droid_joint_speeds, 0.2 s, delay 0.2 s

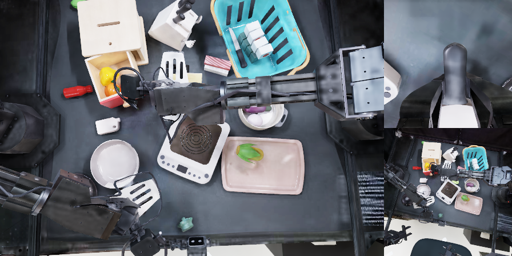R joints -2 34 -22 -27 81 11, 103 26 85, 45 -7 -89, -89 9 -46, 38. L joints -29 10 19 0 60 30, -181 153 63, 1 1 -100, -49 87 0, 19. Camera -97 5 699, 13 0 -99, -4 -100 0

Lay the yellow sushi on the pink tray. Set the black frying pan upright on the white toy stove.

[0.03, -0.06, 0.03, 0.05, 0.03, 0.00, 1.00, 0.01, -0.01, -0.03, 0.01, 0.04, 0.09, 1.00]
